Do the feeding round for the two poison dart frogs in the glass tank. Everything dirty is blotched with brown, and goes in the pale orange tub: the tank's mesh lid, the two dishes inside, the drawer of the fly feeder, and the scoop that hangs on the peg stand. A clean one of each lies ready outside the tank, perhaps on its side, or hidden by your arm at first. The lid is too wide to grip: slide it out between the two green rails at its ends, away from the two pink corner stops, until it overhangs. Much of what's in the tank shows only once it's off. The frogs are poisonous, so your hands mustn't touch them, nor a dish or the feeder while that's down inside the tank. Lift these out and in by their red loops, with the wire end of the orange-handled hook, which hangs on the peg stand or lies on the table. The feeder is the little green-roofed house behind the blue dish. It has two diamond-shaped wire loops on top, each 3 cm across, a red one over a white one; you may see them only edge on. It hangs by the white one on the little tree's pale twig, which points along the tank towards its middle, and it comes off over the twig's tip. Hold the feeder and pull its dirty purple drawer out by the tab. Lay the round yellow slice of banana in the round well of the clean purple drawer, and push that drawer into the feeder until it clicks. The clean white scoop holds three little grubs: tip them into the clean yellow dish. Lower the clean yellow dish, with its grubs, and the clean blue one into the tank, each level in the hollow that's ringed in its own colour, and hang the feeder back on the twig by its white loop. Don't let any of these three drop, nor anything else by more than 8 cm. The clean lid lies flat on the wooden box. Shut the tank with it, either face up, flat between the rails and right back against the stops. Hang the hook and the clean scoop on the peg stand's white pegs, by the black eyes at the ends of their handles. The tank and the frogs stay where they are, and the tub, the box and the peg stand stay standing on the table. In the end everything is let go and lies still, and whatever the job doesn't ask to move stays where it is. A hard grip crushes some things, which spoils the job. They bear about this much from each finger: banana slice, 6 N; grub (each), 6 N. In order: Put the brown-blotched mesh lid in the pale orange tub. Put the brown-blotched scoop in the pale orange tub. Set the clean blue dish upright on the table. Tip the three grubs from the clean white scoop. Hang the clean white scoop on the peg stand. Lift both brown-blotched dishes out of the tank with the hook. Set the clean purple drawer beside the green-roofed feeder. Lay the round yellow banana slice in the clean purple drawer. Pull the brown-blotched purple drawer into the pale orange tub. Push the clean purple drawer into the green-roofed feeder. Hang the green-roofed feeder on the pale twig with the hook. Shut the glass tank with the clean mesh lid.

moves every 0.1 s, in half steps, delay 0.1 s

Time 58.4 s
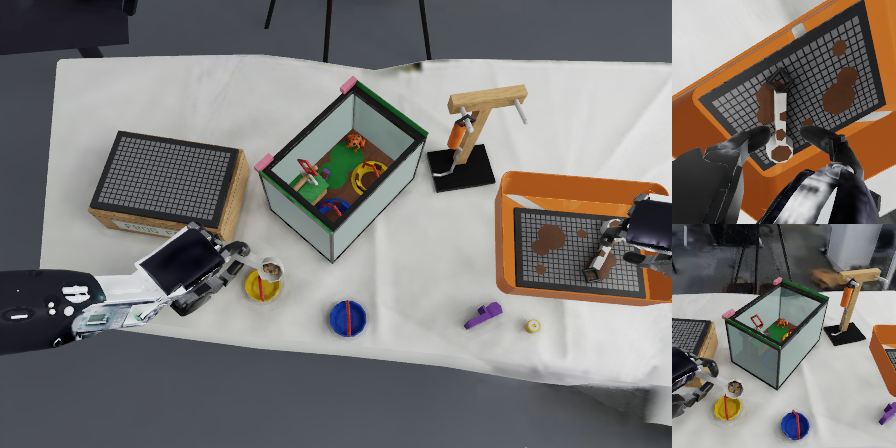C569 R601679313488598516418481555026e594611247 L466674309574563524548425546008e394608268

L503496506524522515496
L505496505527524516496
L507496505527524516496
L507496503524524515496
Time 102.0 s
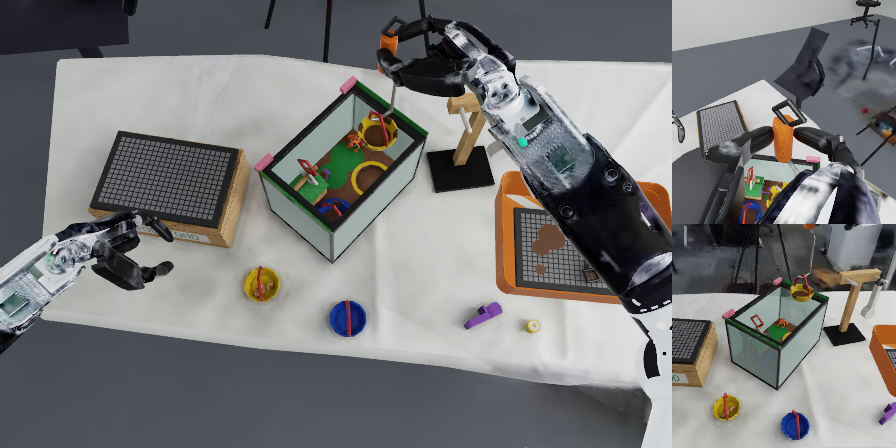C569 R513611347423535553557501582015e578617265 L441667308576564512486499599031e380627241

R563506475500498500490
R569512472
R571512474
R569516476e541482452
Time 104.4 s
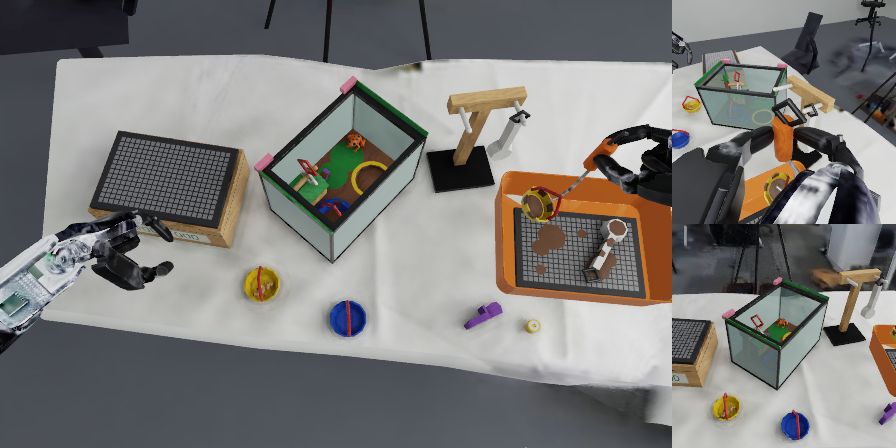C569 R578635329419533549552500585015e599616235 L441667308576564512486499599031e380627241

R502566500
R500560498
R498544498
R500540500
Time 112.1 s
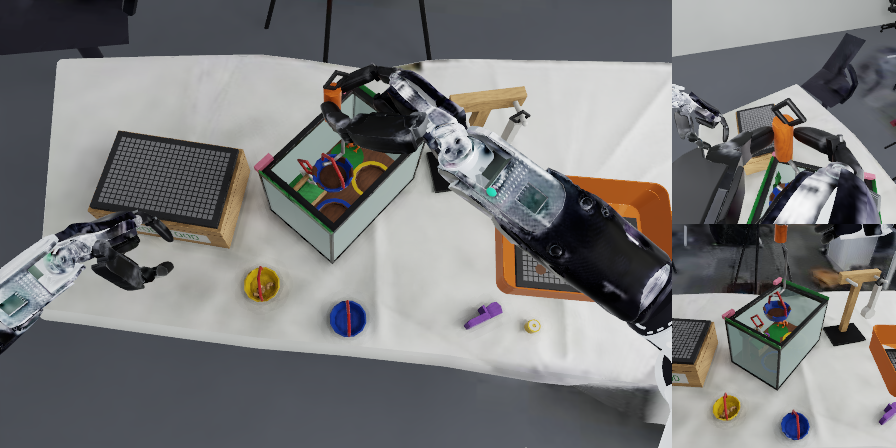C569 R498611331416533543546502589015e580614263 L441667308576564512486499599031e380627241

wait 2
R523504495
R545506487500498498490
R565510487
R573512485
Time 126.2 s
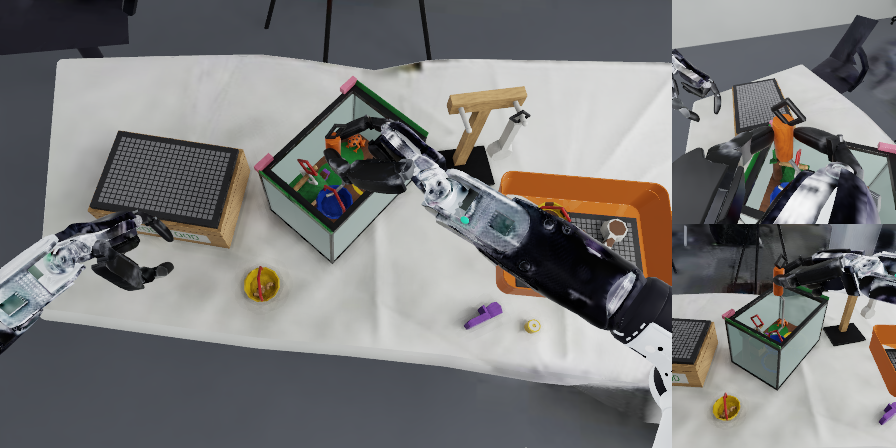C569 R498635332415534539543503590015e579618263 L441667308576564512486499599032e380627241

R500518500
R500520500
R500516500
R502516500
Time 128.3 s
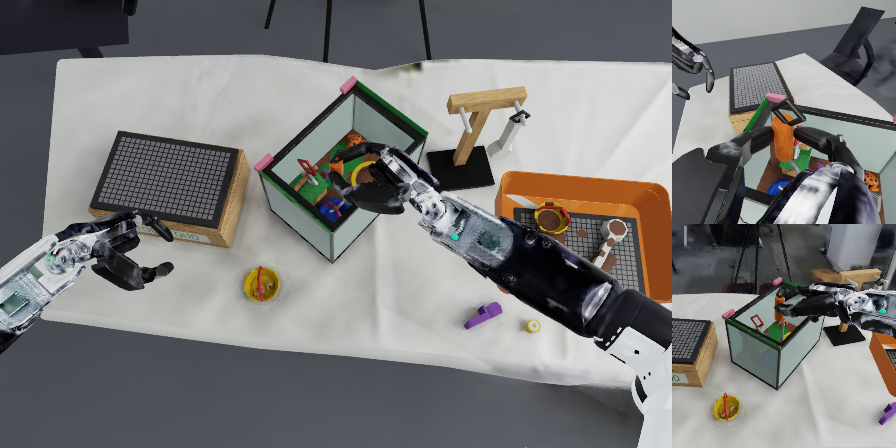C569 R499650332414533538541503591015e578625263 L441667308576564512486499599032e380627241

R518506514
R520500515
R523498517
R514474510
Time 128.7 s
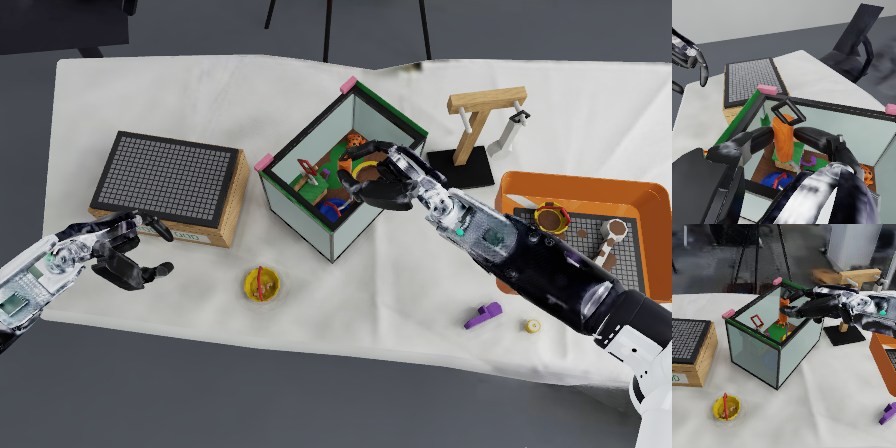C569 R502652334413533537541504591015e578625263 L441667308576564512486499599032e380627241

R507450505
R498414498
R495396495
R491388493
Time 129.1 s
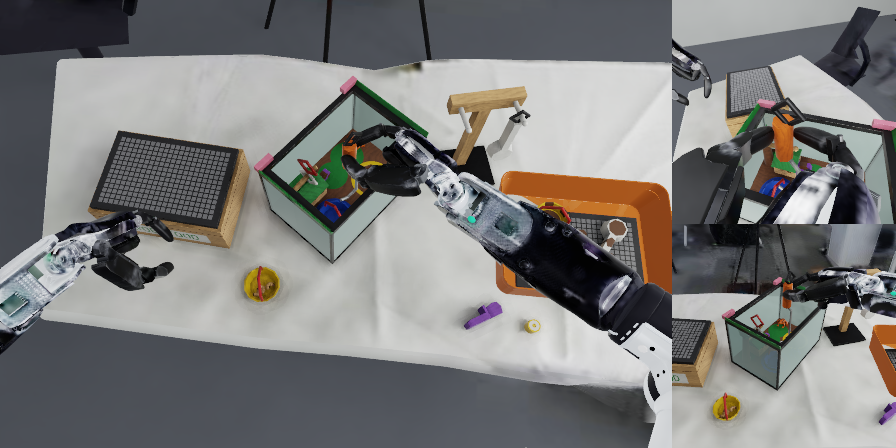C569 R503641335414534537541505591015e580620263 L441667308576564512486499599032e380627241

R489390494
R491412493
R493434495
R497466496
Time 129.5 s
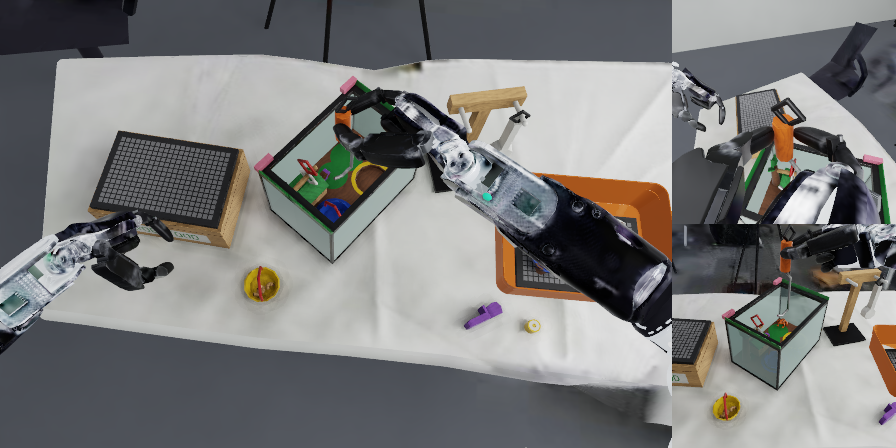C569 R501623333414534538541504591015e581613263 L441667308576564512486499599032e380627241

R500484498
R502496500
R502496502
R502496502
R500496500
hold
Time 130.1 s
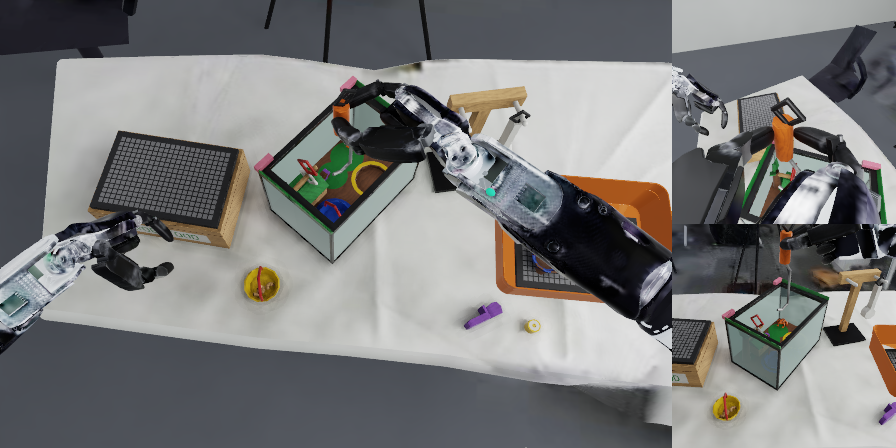C569 R500620333414534538541504591015e581611263 L441667308576564512486499599032e380627241

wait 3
R489494483500496502490
R479488469
R465494457500496502490
R456504450500496502490
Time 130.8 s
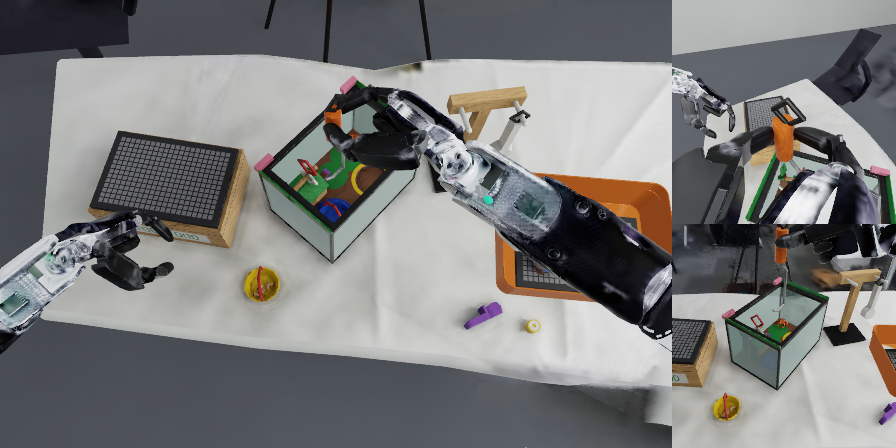C569 R498618330413533537540504592015e581611262 L441667308576564512486499599032e380627241

R459508455
R457522458500496500490
R453534456500496500490
R455538458
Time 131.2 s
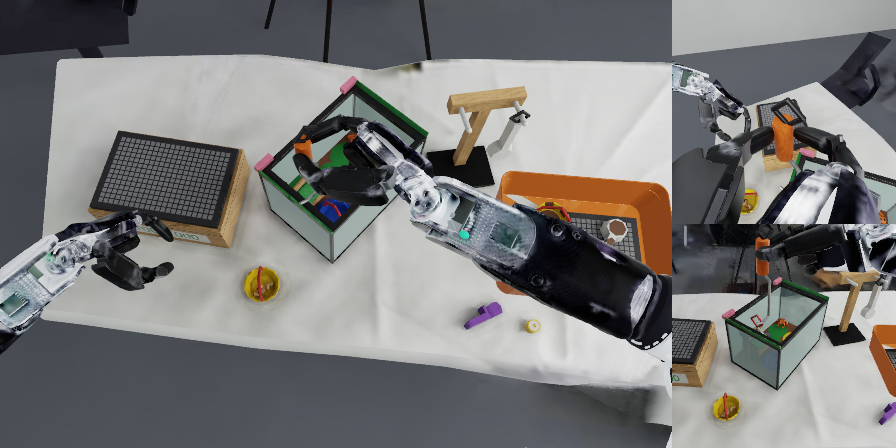C569 R489620320412532536538502592015e580614263 L441667308576564512486499599032e380627241

R460546463496496501490
R463556465e485520510
R465556469498496502490e485520508
R472550476
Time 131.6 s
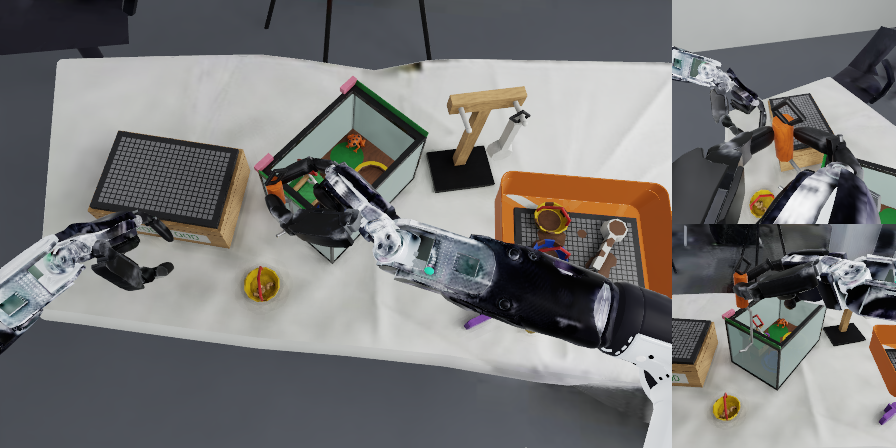C569 R482629313411532534537503593015e577618265 L441667308576564512486499599032e380627241

R479548483
R484542484
R486534488
R488528490
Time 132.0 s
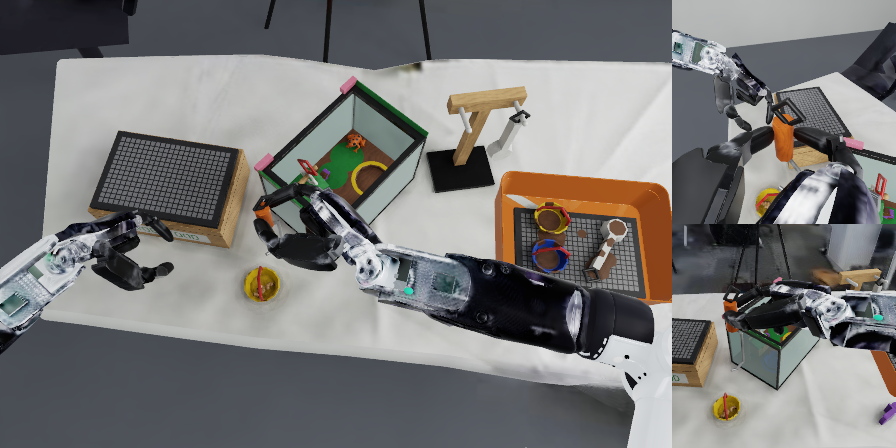C569 R478637310411531533536503593015e575622266 L441667308576564512486499599032e380627241

R493518493
R493514495
R493516495
R495518495
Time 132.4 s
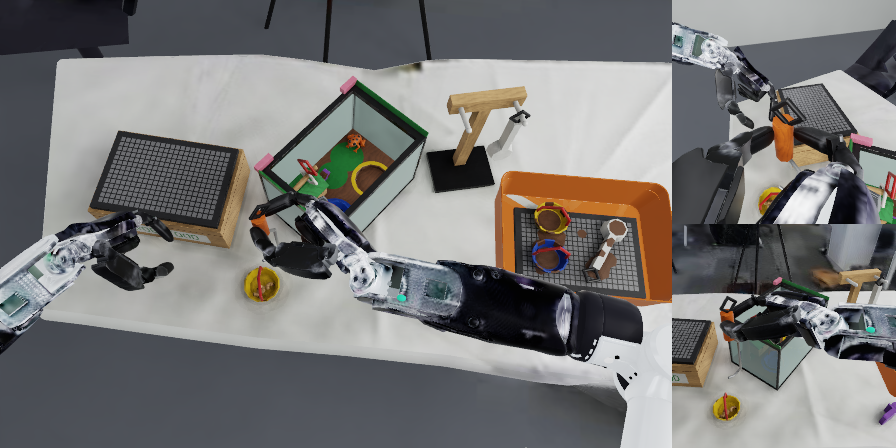C569 R476640309411531533536503593015e574624266 L441667308576564512486499599032e380627241

R495516497
R495514497
R495514495
R495514495
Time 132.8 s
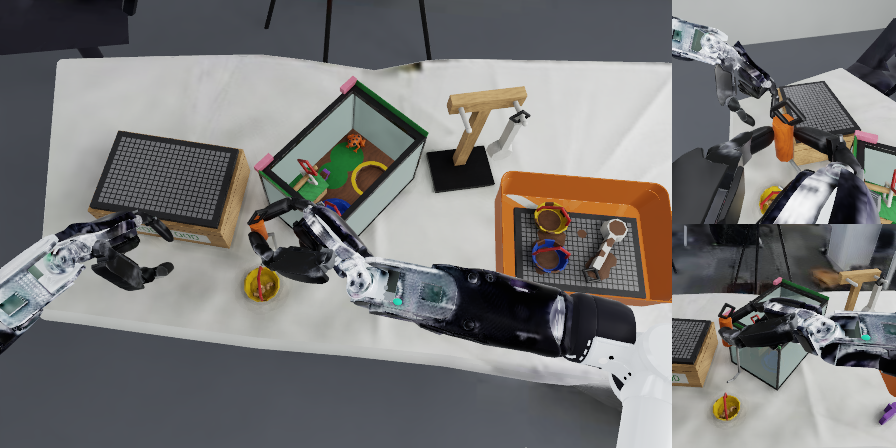C569 R476642308411531533536503593015e574626266 L441667308576564512486499599032e380627241

R495510497e497518496
R498508498e497516496
R498504498
R498504498
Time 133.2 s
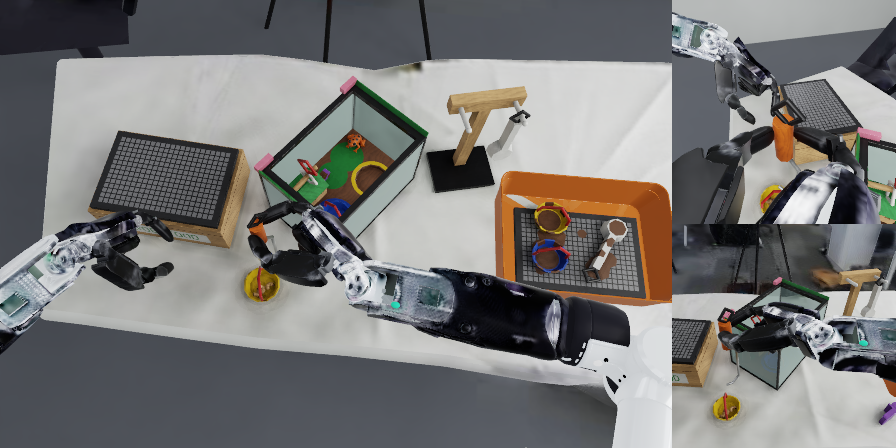C569 R475643308411531533536503593015e573628266 L441667308576564512486499599032e380627241

hold
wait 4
R500522498500500498490
R501544496499502494490
R501554496
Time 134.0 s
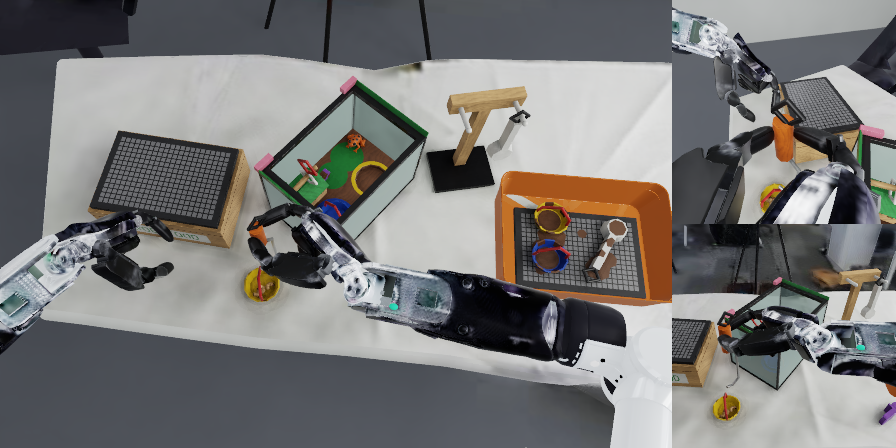C569 R475646308411532533536503593015e573629266 L441667308576564512486499599032e380627241

R500550498
R489530492
R479510481e485530496
R474500475e485532496
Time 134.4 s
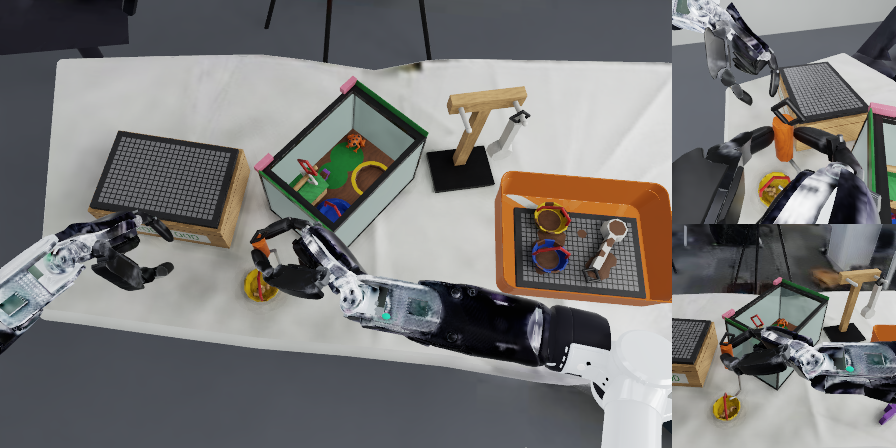C569 R474654306412534534537503593015e571632266 L441667308576564512486499599032e380627241

R474500477
R486486488
R495472497
R502462502
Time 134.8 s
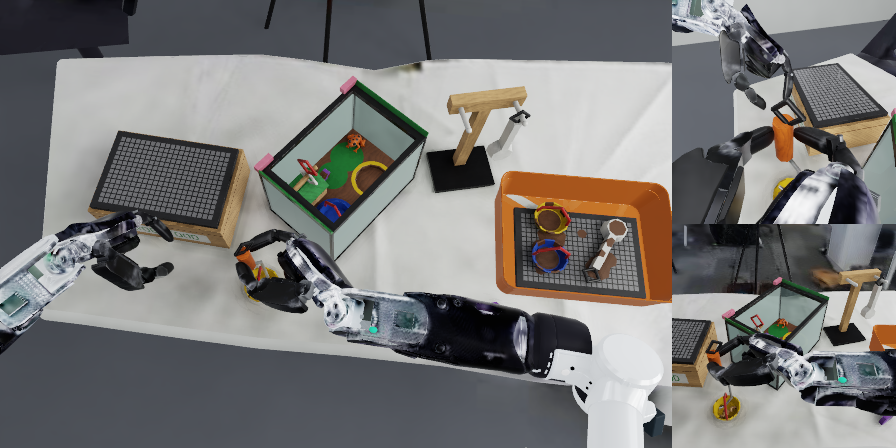C569 R470653303412534533537504593015e569636265 L441667308576564512486499599032e380627241

R505458503
R503448504
R502438502
R502444502
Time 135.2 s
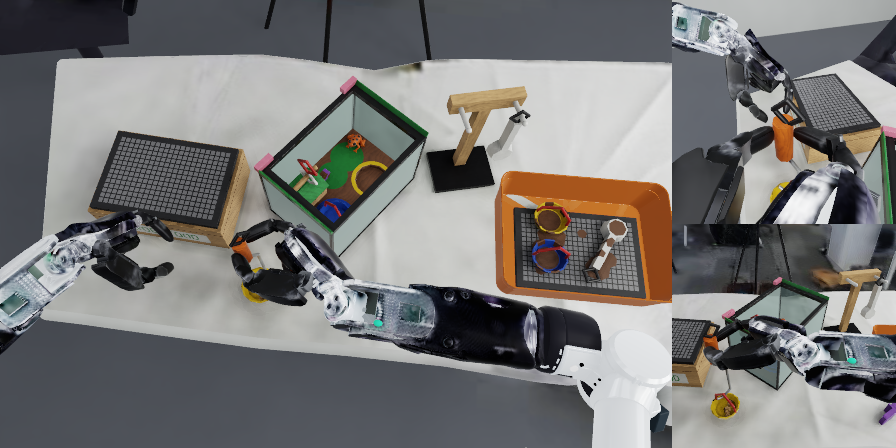C569 R471644303412534533537504593015e570633266 L441667308576564512486499599032e380627241

R502454502
R500474502
R500488502
hold
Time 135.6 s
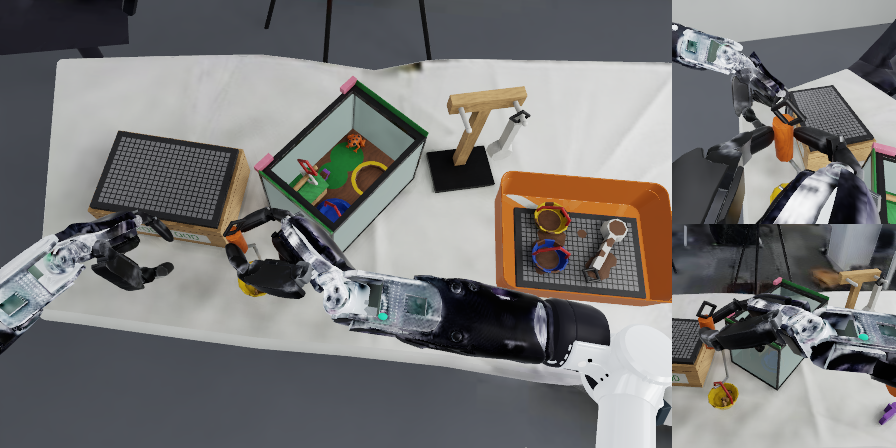C569 R471637303412534533536504593015e570631267 L441667308576564512486499599032e380627241

hold
hold
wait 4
R495478505500504500490
R488454512500508500490
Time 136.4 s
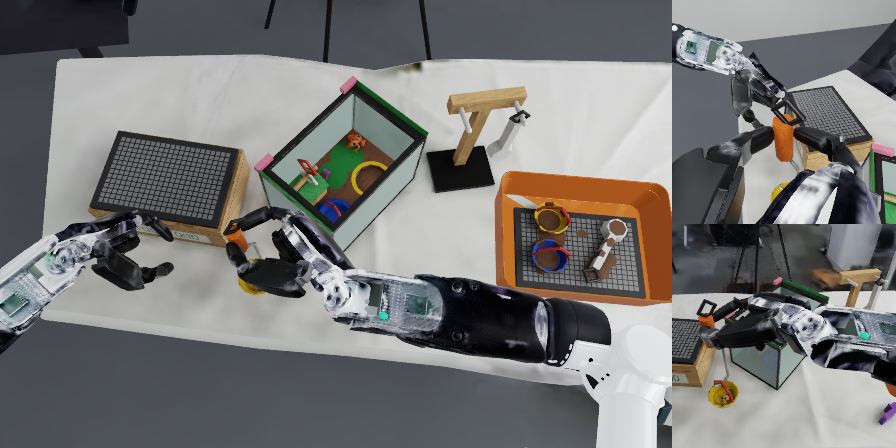C569 R471636304412534534538503593015e570630268 L441667308576564512486499599032e380627241

R493426523500510502490
R507410537500512502490e493438519
R530410550502516502490e510420513
R547414560506518499490
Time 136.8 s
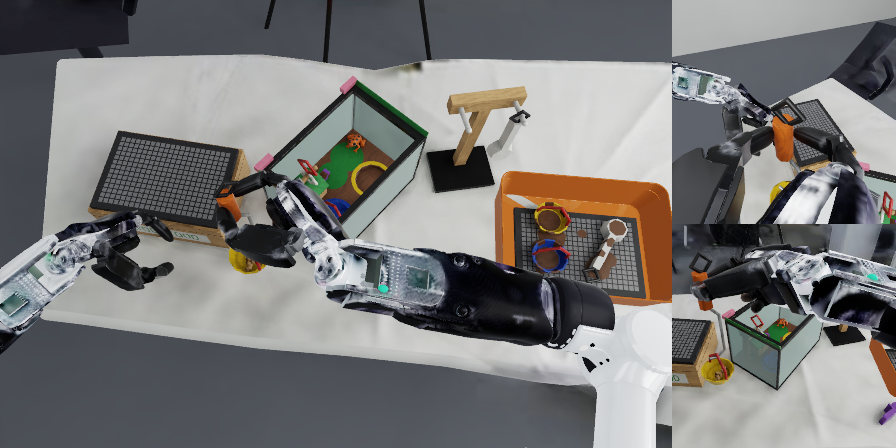C569 R471624308415534539544505590015e567625270 L441667308576564512486499599032e380627241

R550436555502516500490
R547454546500514500490
R547462544500514500490e522440487
R530476528502508500490e517438489
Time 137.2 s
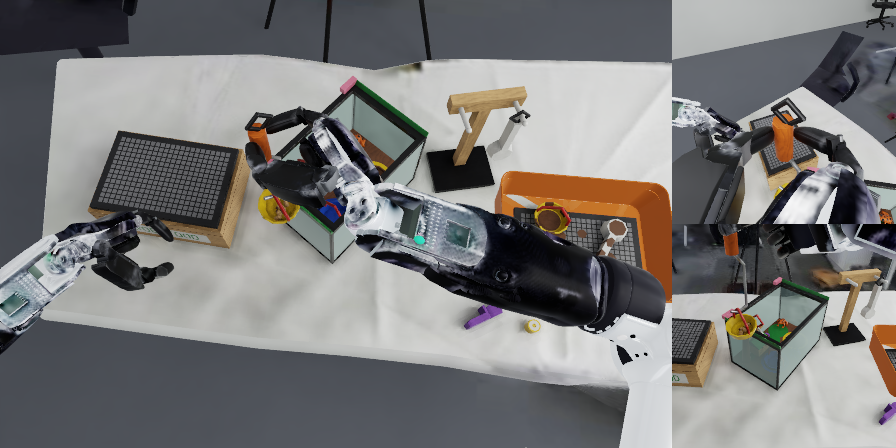C569 R481610320420534550555504584015e571614269 L441667308576564512486499599032e380627241

R535478529504510497490
R544482538500512498490
R553480547500516500490
R533486530502510500490e510458486
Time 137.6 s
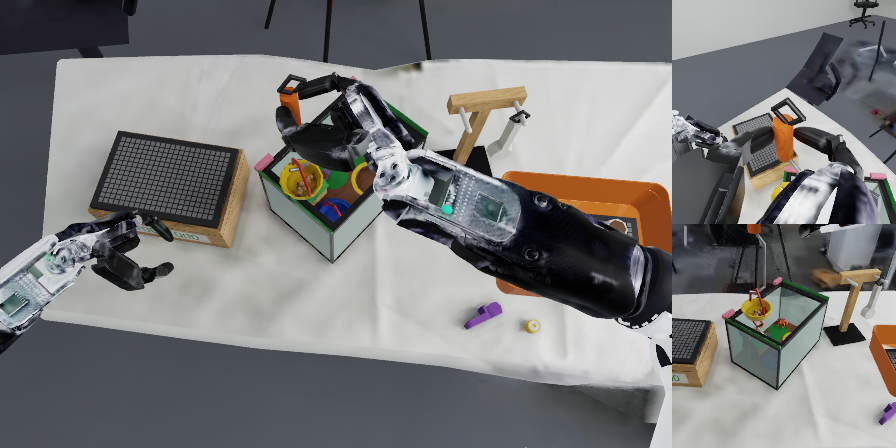C569 R489605327425534557561504579015e575606267 L441667308576564512486499599033e380627241

R535494529500510500490e510452484
R548492539502514498490
R558494548502518498490
R535500529500510500490
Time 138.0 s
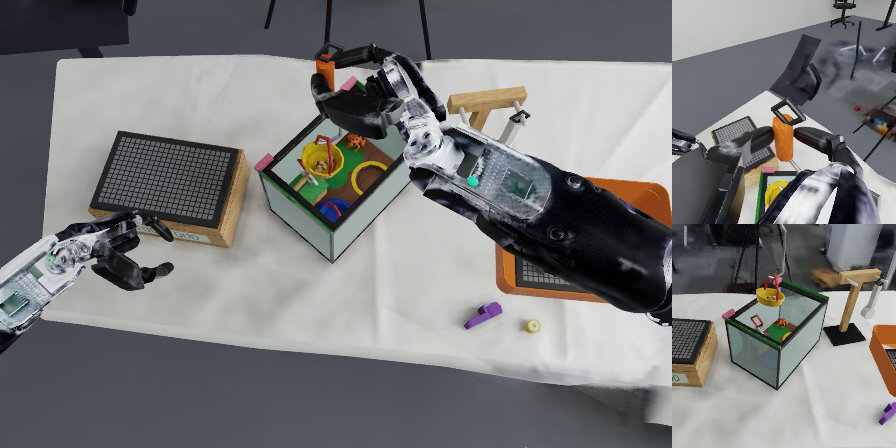C569 R497604334429534562567503574015e576600265 L441667308576564512486499599033e380627241

R534510527500512500490e505482491
R546520538500516500490e503482493
R557518546502520498490
R534512527500512498490
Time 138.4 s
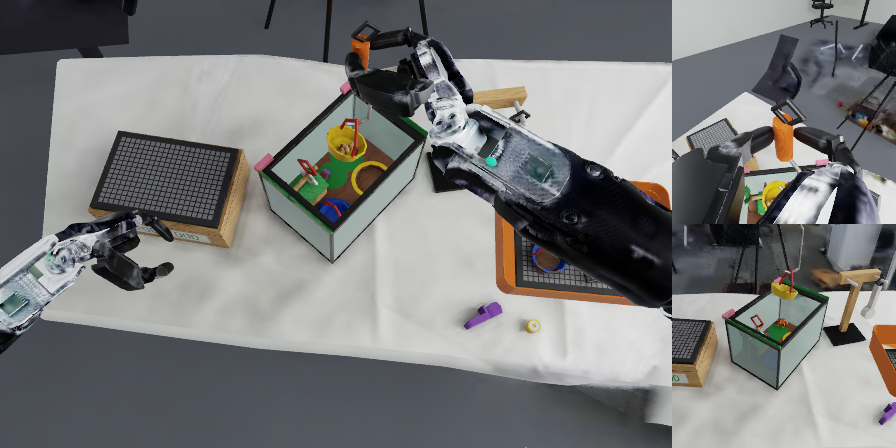C569 R507605342437533570575503566015e577598264 L441667308576564512486499599033e380627241

R527532522498510500490
R530552526500512500490
R528554524498512498490
R510558511
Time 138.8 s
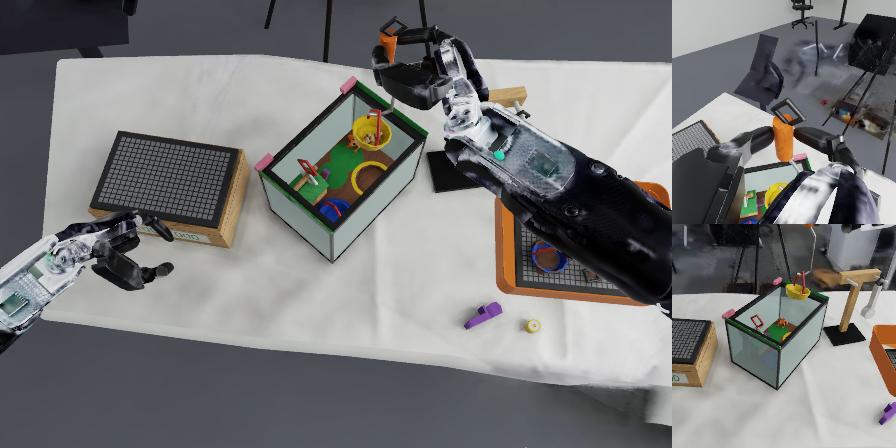C569 R513611347444533576581502559015e578600264 L441667308576564512486499599033e380627241

R500568502
R498582498
R498578498
R498552498
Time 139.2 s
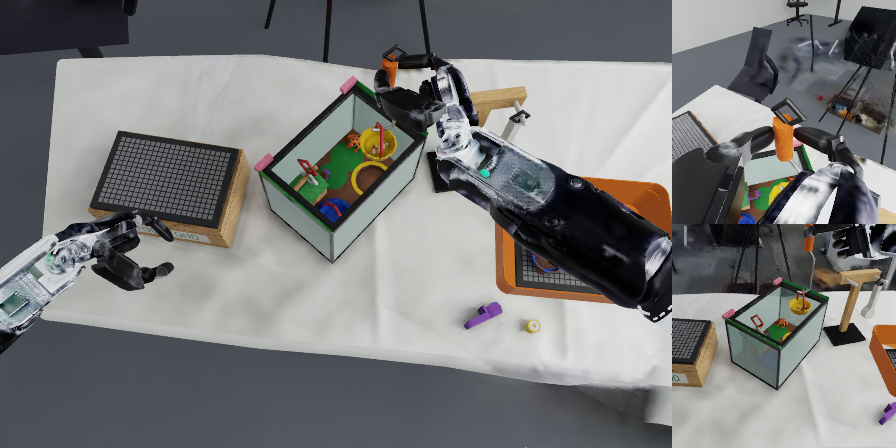C569 R514623348445533577582502558015e578605265 L441667308576564512486499599033e380627241

R500544500
R500542500
R498546498
R498538498
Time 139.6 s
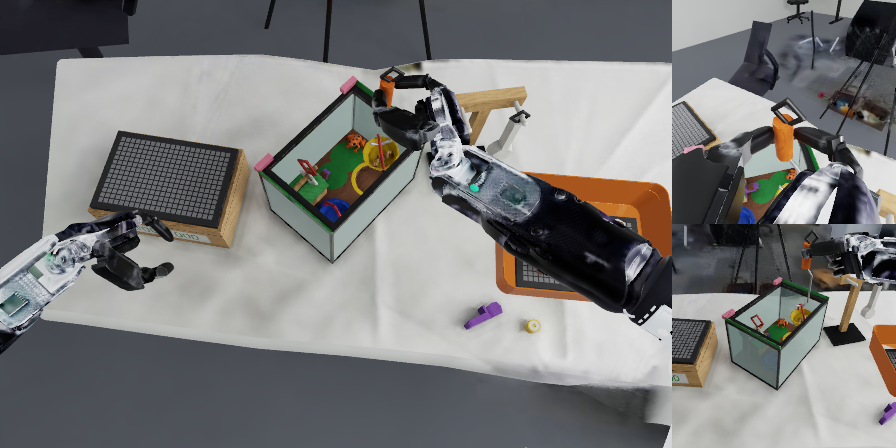C569 R514632348445533577582502558015e578609265 L441667308576564512486499599033e380627241

R498532498
R498526500
R498522500
R498520498
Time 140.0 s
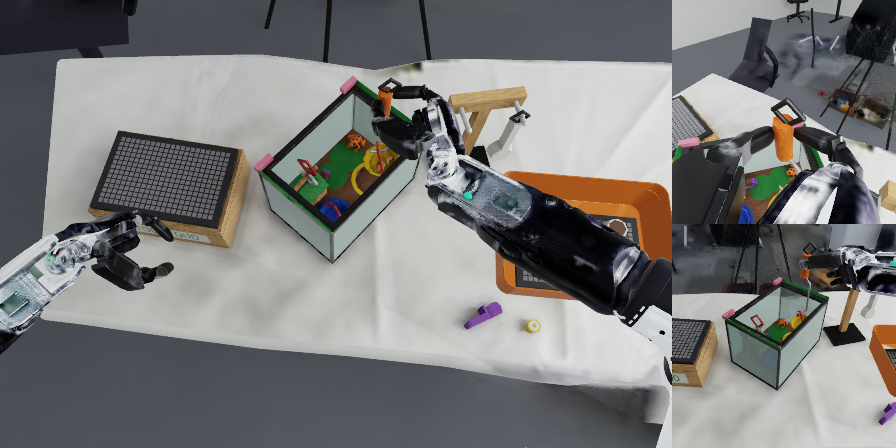C569 R514636348445534577582502558015e577611266 L441667308576564512486499599033e380627241

R498520498
R500518498
R500518498
R498516498
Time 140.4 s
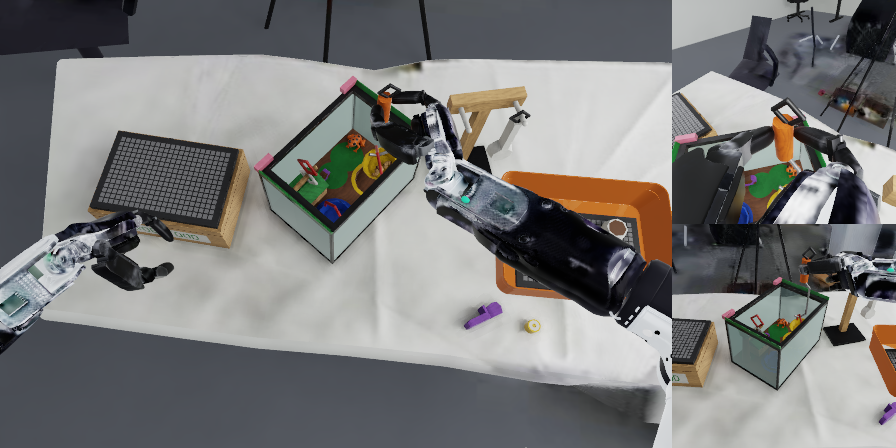C569 R514639348445534576582502558015e577612266 L441667308576564512486499599033e380627241

R498512498
R498508500
R498506500
R498506498
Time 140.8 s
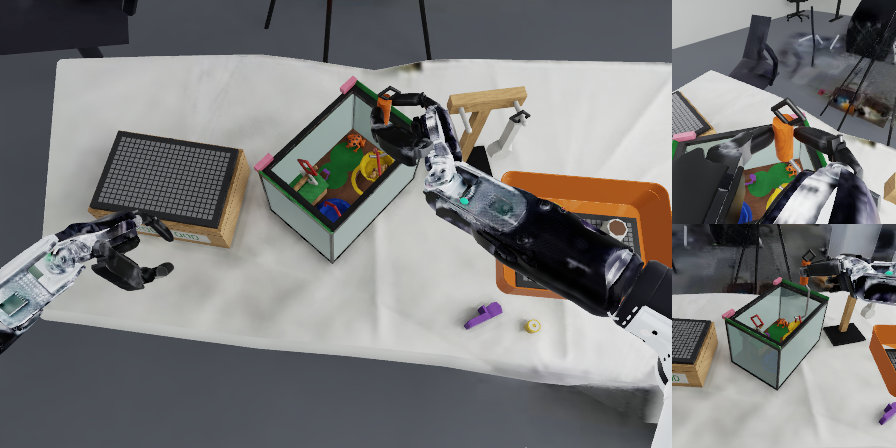C569 R514640348445534577582503558015e577613266 L441667308576564512486499599033e380627241

R498506498
R498506498
R498504498
hold
hold
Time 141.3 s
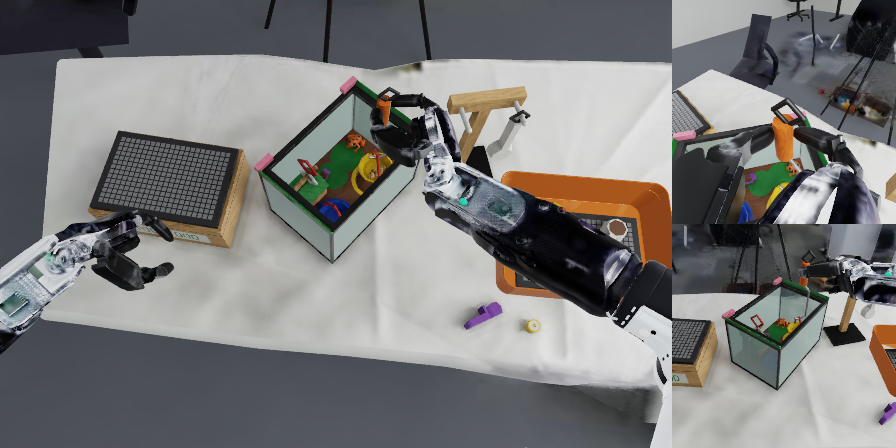C569 R514640348445534576582503558015e577613266 L441667308576564512486499599033e380627241

hold
R498522498500498502490
R496542499498496502490
R498548498
R498540500
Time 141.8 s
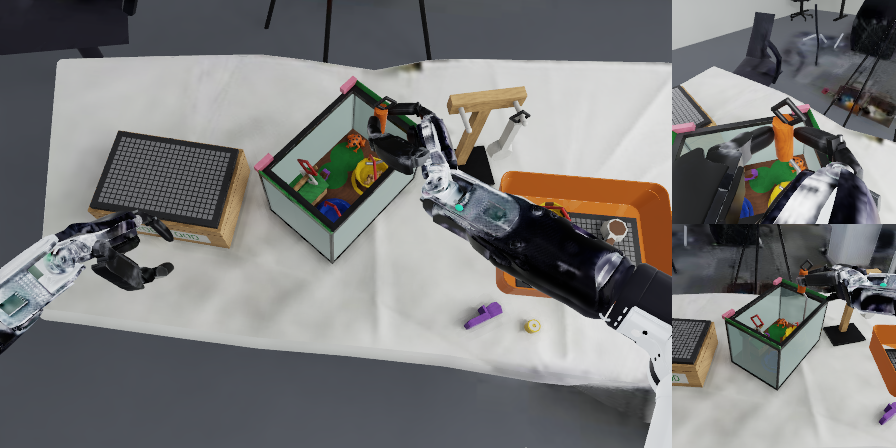C569 R513645348443534575581504559015e576615266 L441667308576564512486499599033e380627241

R504536501
R510536501
R521520503
R525508504
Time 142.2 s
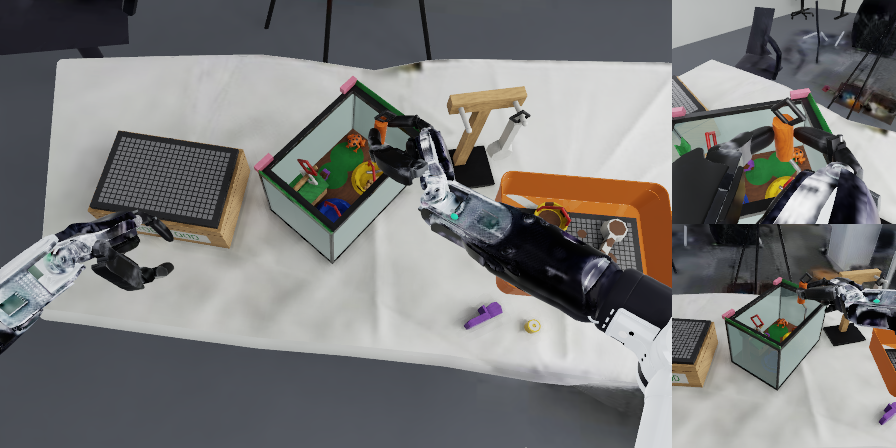C569 R514652348443534575580504559015e576618266 L441667308576564512486499599033e380627241

R529498506
R529500504
R521476503e515498490
R510452503e515488490
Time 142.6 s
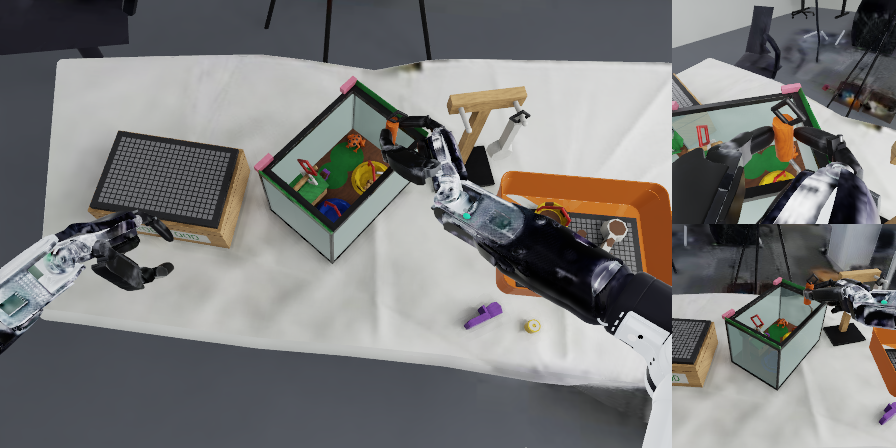C569 R518652349443534575580504560015e577617265 L441667308576564512486499599033e380627241

R500418500
R494396501
R488384502
R486388500
